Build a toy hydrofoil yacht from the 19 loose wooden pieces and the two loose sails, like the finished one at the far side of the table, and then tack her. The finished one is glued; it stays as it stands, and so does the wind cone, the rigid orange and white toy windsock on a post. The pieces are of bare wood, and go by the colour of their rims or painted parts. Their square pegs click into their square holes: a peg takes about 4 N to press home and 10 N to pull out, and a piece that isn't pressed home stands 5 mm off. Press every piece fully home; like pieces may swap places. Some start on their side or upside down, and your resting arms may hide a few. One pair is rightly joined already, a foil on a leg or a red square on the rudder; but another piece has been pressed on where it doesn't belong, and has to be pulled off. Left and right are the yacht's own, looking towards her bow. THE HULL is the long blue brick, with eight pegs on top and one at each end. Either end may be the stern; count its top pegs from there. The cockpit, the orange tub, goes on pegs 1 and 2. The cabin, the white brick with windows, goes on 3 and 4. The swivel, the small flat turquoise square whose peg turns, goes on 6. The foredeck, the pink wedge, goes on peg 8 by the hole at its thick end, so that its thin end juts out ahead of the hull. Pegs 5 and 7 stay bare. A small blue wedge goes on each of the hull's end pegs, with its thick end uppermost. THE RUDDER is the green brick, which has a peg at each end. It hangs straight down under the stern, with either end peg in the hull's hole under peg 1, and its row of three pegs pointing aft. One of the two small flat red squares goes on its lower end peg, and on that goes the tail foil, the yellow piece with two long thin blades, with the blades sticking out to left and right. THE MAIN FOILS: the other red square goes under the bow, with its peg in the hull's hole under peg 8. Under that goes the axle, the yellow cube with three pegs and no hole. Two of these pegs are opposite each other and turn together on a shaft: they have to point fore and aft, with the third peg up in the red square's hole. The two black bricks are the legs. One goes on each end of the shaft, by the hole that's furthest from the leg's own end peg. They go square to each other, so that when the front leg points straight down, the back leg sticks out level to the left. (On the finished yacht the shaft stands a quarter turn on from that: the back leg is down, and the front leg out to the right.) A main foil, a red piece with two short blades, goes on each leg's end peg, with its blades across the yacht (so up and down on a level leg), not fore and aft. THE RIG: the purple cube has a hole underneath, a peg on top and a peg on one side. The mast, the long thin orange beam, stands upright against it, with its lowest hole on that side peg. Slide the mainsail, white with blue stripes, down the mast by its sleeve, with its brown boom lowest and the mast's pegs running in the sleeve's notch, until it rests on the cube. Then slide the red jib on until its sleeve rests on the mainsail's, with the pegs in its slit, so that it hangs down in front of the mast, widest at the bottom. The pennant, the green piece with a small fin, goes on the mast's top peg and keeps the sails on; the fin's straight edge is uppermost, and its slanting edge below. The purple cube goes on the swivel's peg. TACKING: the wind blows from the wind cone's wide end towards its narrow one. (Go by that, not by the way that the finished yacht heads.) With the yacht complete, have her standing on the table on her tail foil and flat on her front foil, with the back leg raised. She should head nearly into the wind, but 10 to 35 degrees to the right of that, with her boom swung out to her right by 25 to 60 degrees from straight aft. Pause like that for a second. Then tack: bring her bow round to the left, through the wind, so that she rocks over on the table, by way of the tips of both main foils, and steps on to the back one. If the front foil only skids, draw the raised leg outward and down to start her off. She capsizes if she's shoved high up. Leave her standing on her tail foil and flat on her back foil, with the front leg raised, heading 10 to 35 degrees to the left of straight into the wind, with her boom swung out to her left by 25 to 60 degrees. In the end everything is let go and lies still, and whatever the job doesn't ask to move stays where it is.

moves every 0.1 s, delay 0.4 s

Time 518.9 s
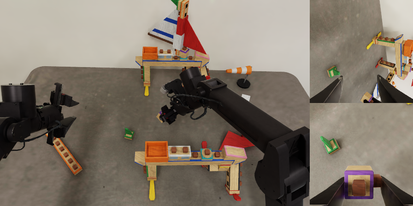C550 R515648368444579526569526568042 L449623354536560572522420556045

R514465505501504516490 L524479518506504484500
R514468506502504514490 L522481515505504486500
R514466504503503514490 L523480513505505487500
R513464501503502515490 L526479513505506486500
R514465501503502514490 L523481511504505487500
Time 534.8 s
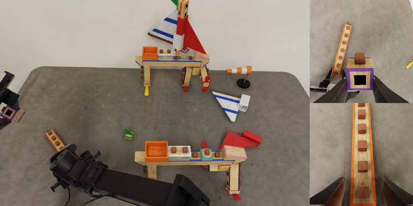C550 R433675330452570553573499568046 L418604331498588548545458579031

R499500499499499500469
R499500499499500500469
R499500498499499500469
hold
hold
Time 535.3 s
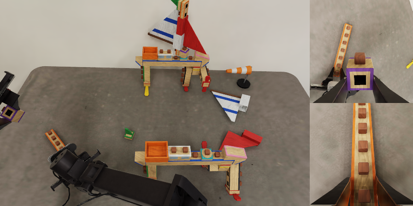C550 R432676330452571552573500569031 L418604331498588548545458579031

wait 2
R500489500 L503500502499503502490
R501479500 L506500503499506504490
R508470508497503503490 L510499505499509507490
R514464517495506506490 L513498506499511508490
R514467520495507506490 L510498505500510507490
R517472520493508506490 L510498505500510507490
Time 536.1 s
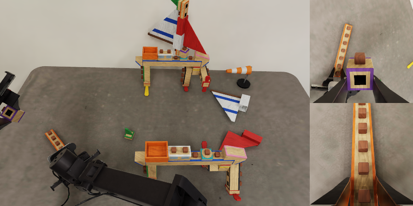C550 R433674330452572549572501569031 L419604332497588547550461577031

R520475516491507506490 L512497506500511508490
R521471518491508508490 L514497507500512509490
R523469520492509508490 L514496507500512509490
R524470518491509508490 L514496507500512509490
R523473515491508508490 L514497505500511509490
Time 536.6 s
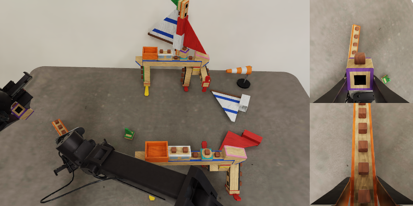C550 R440664336452574546578512562031 L424604334495588546565468569031

R525473514491509508490 L515497505500512509490
R526472514491509508490 L516496505500512509490
R524474512491509507490 L514496505500511509490
R526474511491509508490 L515496504500511509490
R528474509490509508490 L516496504500512509490
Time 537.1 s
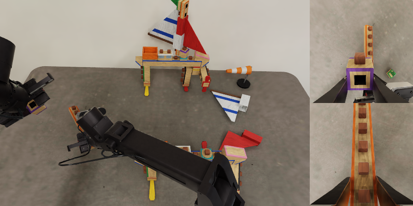C550 R452653344449575542583529547031 L431603336492588548581478555031

R525475509492508507490 L515496504500511508490
R526474509492509508490 L516496504501512509490
R528475506491509508490 L518496503501513510490
R525476505492508507490 L517495503501511508490
R526475505492508508490 L517495503502511508490
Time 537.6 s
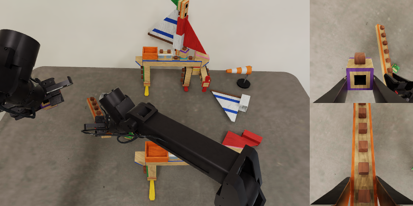C550 R467642350447576537585545528031 L439601338489586550593491537031

R528476502491509508490 L518495503502512510490
R526477502492508507490 L517495503502511509490
R526476501492509507490 L519494503502511509490
R529476499491509508490 L521493502502512509490
R526478499492508507490 L518495501502511508490
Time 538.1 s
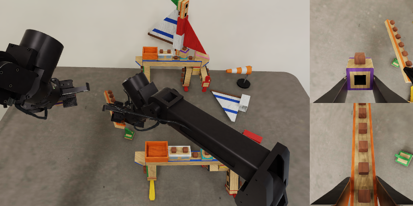C550 R478635351444576533582557510031 L447600339487584553598503520031

R526476498492508508490 L518495500502511509490
R527477495491509509490 L521494500503512510490
R524479496493508507490 L520495500502510508490
R524478494493508507490 L521495499502511508490
R527478491490508508490 L523495499502512510490
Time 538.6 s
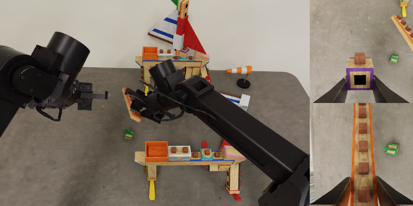C550 R491626351440574530576565491031 L455598339485580558599517502031

R523480493492507507490 L520497499502510508490
R521480492493508507490 L522499498502511509490
R522481488492508508490 L527498498503513511490
R525479488492509509490 L536501497503516513490
R522479488492508508490 L537503497504516514490
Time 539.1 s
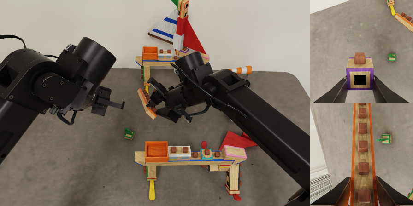C550 R504618349436572529565570470031 L466596338486576563594531483031

R516484488493506507490 L537507497504515514490
R513487489494505506490 L537511496503514514490
R507490493497503504490 L524508498502509509490
R501492493499502503490 L523508497502508508490
R498494492499502503490 L526509496503509509490
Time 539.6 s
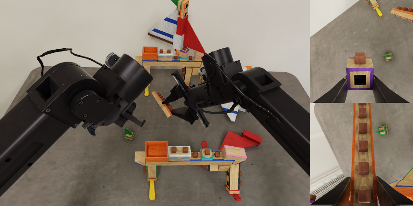C550 R514611343431568527551571452031 L483598336487570570577552463031

R497493495 L522509496501507507490
R497492498 L519509497501506506490
R498493499 L516508497502505506490
R499494499 L518509496501505505490
R499494499503499501490 L515509497501504504490
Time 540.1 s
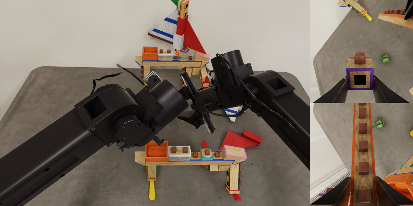C550 R515611340430567526547570446031 L493603333487567573562563453031

R499493499503499501490 L512507497501503504490
R499494499 L511506498501503503490
R499497500 L510506498501503502490
R499498500 L507504499
L507503499501501501490
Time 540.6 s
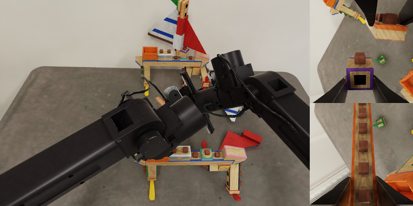C550 R515610340430566527546571447031 L499606332487565575553569450031

L507503498501501502490
L508504498501502502490
L507503497
L504502499
L502501500
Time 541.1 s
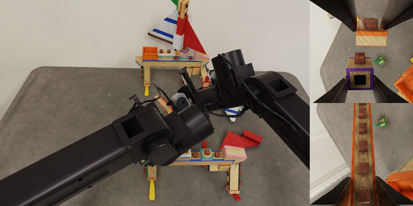C550 R514609340429566527547572448031 L502609331487563576548571449031

L502501500
L502500500
L502500500
hold
R498501500
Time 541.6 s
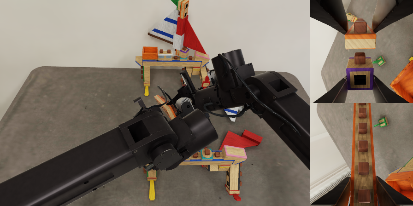C550 R514609340429565527547572448031 L503610330487563576546572448031

R495502499
R494502499
R497503500
R500503501
R501503501
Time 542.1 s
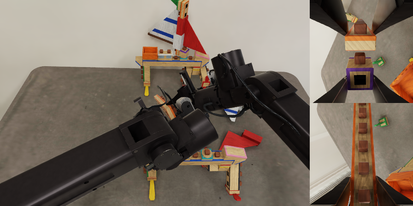C550 R513609339429565527547572449031 L503610330487563577547572449031

R501503501
R501503501
R501503501
R501502501
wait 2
R501502501499499499490
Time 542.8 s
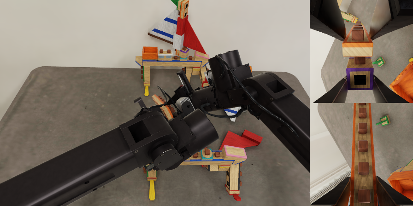C550 R513609339429565527547572449031 L503610330487563577547572449031

R501502501
hold
hold
hold
hold
hold
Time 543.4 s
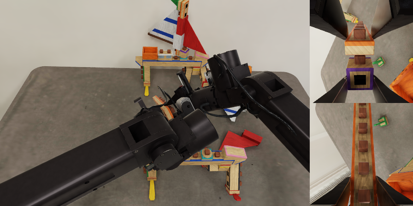C550 R513610340430566526547571448031 L503610330487563577547572449031

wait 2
R499500500500499500490
R498501499
R497501498
R496501498
R495501498
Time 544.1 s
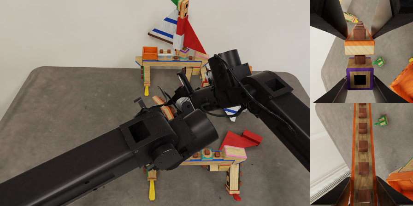C550 R513609340430566526548571448031 L503610330487563577547572449031

R495501498
R491502494500499500490 L505498501501501498490
R487503489498497500490 L509496501502501496490
R488503488497498499490 L511495502502501495490
R487503485494499498490 L514494502503501493490
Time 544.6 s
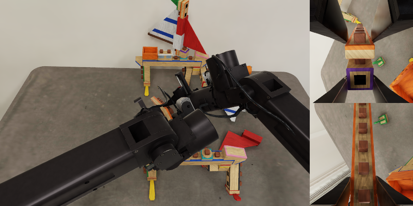C550 R512610339429566525548571449031 L503610330487563577547572449031

R487503486495499499490 L512495501502501494490
R487504486495498500490 L510496501502501496490
R487504486493495504490 L510496501502502496490
R488504486491491506490 L511496502502502495490
R487503486491493507490 L511496502502502495490
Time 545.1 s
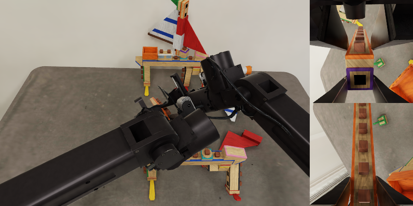C550 R510610338433569527550570449031 L504609331488563577549571450031

R488502485493496507490 L512496502502502495490
R489501486497498505490 L512495501503502495490
R489500487500498504490 L512495502503501494490
R489500488502496502490 L511495502503501494490
R488500488504494501490 L510495502502500493490
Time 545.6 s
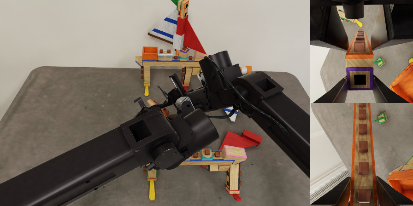C550 R509611338430567525549570448031 L503610330487563576547572449031

R487501487501492501490 L509496502502500494490
R486502486499490500490 L509496501501500495490
R486502485497488501490 L508497500501501495490
R486504483495487503490 L507499499500502496490
R486505482491489505490 L507499499500502497490
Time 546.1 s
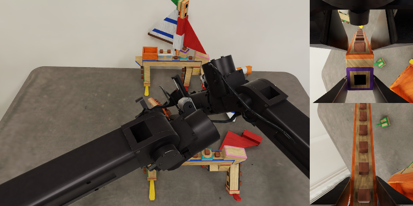C550 R510611339431566531547573450031 L504609331488562577547572450031

R485504482489492506490 L507499499499502498490
R486504482489495505490 L506498499499502498490
R486503482488498505490 L506498499500502498490
R490502486492498504490 L503500498499502499490
R493501490495498503490 L500500498499501500490
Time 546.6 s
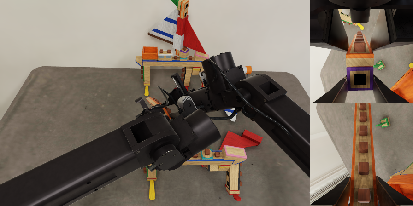C550 R510610339430566527550572451031 L505609331488562578550572451031

R495500493498498502490 L498501498499500501490
R496499495499498501490 L496502498499500502490
R498499497500498501490 L494502498498500503490
R499499498500499501490 L493503498498500503490
R501498499 L493503498498500503490
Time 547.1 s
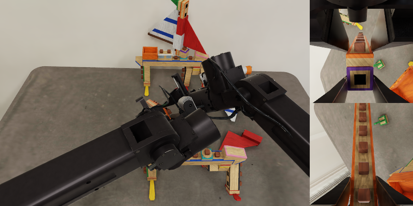C550 R510611339430567527548571449031 L505609331489562577548571450031

R503497500 L493503498498500503490
R503497500 L493503498498499504490
R501498499 L491503497498499505490
L490504497497499505490
L491504498497499505490
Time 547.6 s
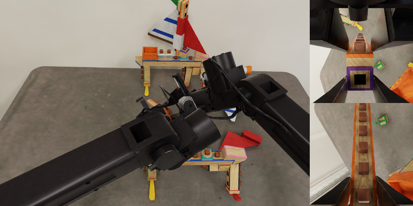C550 R511610339430566526548571449031 L506609331490562578549571450031

L492504498498500504490
R501499502 L493504499498500504490
R502499502 L494503500499500504490
R502499503 L495503500499500504490
R502499503 L495503500499500503490
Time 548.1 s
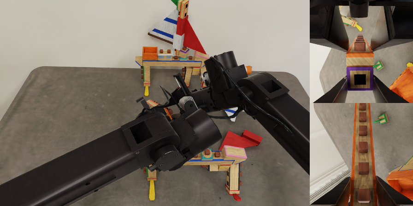C550 R511610338429566525549571449031 L505609330490562578549571449031

R502498502 L496502500
R502498501 L496502500
R501498501 L496502500
R501498501 L496502500
R501498501 L497502500
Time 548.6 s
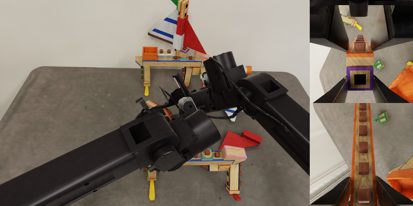C550 R511611338429566524548571449031 L505609330490562577548571449031

R501498501 L497502500
R501498501 L496502500
R501499501 L496502500
L497502500
L497502500
L496502500
L497502500
R500499500 L497502500
R499500500 L497502500
R499500500501500500515 L497502500
R499500500501500500515 L497502500
R499500499501500499513 L497502500
R492508493497497499500 L511494501503501494490
R491513491495496499500 L512493501503501493490
R494511493495497499500 L508494501502500495490
R496506495497498500500 L504496501501500497490
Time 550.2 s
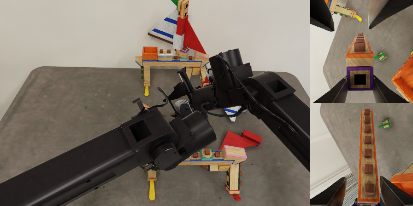C550 R513607341430564531546574451044 L500611330483564575543573447031

R506497496 L502498500
R516490497500499499500
R523497510504501495500
R524507522508502492500
R519513523508502492500
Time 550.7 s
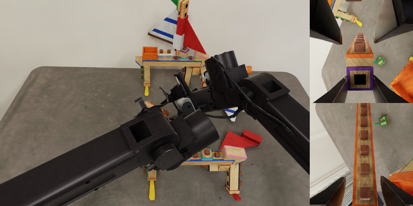C550 R512610339430566526548571449044 L503610330487563576546572448031

R518515525509502491500
R519516528510502490500
R521519531510503489500
R523520532510503488500
R524519531510503488500
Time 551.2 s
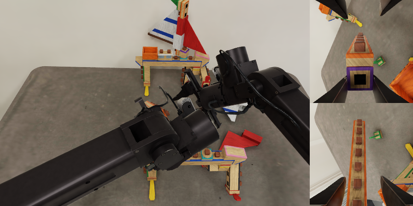C550 R521611345436570533553571454044 L503609330487563576546572448031

R524519530509503488500
R525519529509503488500
R526520529509503487500
R527519528508503487500
R528519527508502486500
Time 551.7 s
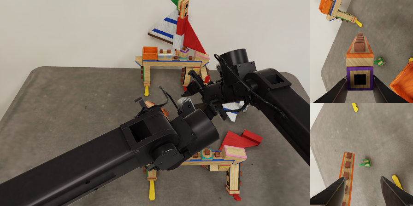C550 R531621358451575545564566460044 L503609330487563576547572448031

R530519526507502486500
R530519525507503486500
R531519524507503486500
R532519523506503485500
R532518522505503485500
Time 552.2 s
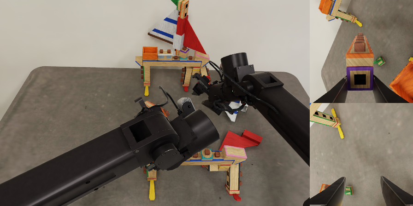C550 R543630369467577554575556464044 L503610330487563576546572448031

R533518520505503485500
R534518519505503485500
R534517518504503485500
R535516516503503485500
R536517515503503484500
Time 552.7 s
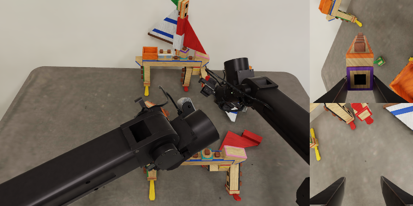C550 R557639378487578561584542465044 L503610330487563576546572448031

R535516514502503485500
R536516512501503485500
R537516511501503485500
R534515509501503486500
R533515508500503486500
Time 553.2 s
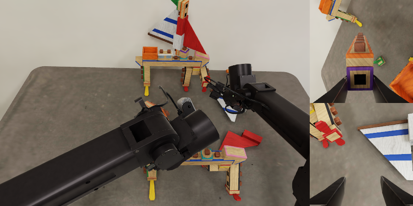C550 R573647385509577564590521462044 L503610330487563576546572448031

R532513507500503486500
R527511505500503489500
R522509504500502491500
R519508504500502493500
R519508503499502493500
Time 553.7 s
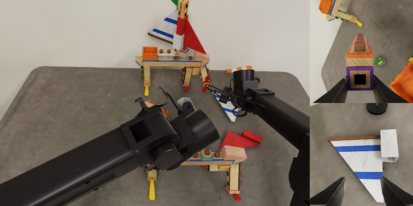C550 R587654388525574563591504459044 L503610330487563576546572448031

R516508502499502494500
R510505502500502496500
R507505503
R507505504
R508507505
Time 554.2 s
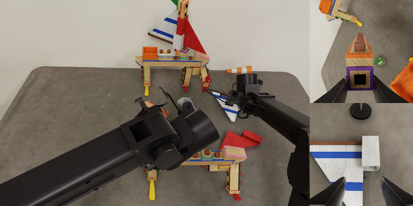C550 R595657389535571561590493457044 L503610330487563576546572448031

R508506505500501498500
R507506506
R506504505
R505502503
R504500502
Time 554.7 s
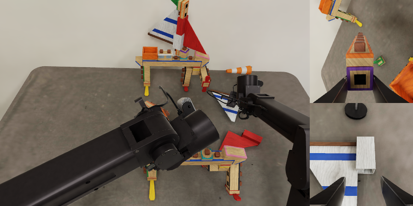C550 R597660390536571561590491457044 L503610330487563576546572448031

R503500501
R503500501
R502501501
R502501501
hold
hold
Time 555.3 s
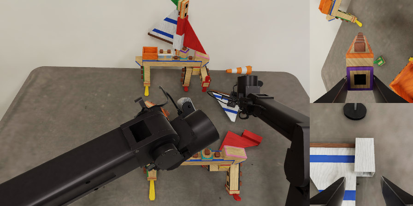C550 R598660391537570561590490457044 L503610330487563576546572448031

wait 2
R503505504
R506510509
R508515511
R506514511
R504511510
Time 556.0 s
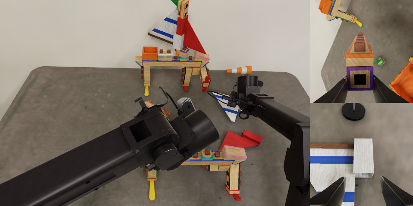C550 R599661391537570561589490456044 L503610330487563576546572448031

R502508508
R502507507
R501507506
R501506505
R501506505
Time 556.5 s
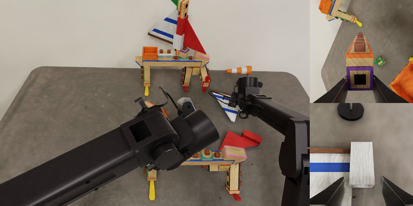C550 R602667396538570560589489456044 L503610330487563576546572448031

R501506506
R501506505
R499504502500499501460
R499502501500499501460
R498501500500499501466
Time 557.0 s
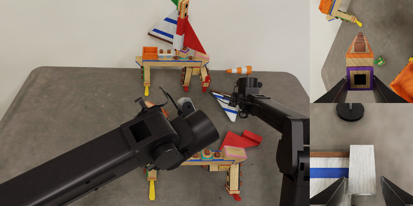C550 R604669398538570560589490456044 L503610330487563576546572448031

R498501500500499501466
R498501500500499501466
R498501500
R498502500
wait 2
R500490500 L504496503499502497490
